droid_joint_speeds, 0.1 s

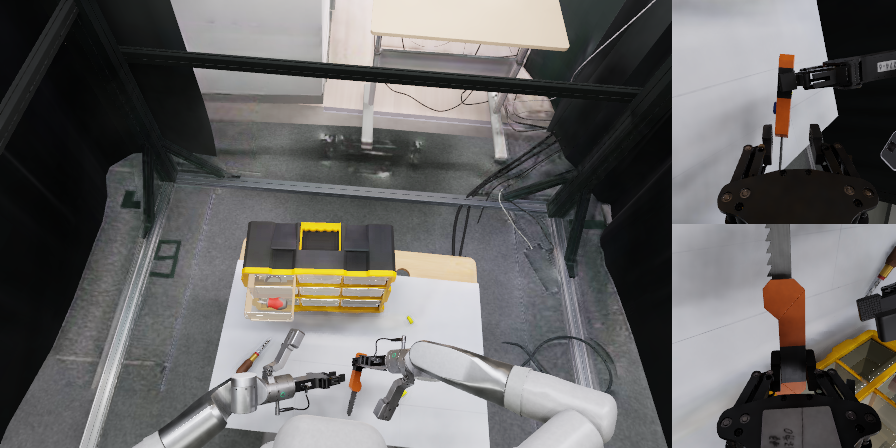R joints 85 51 -119 -115 -32 -15 26, 312 -53 121, 7 55 -83, -2 84 55, 21. L joints 12 48 32 -126 -92 32 14, 266 12 150, 33 -79 -52, -22 -60 77, 34. Camera 56 15 1346, 48 3 -87, 10 -99 2

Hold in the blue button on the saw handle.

[-0.11, 0.04, 0.19, 0.08, -0.29, -0.32, -0.12, 1.00, -0.12, -0.09, 0.08, 0.05, -0.05, 0.14, 0.12, 0.51]
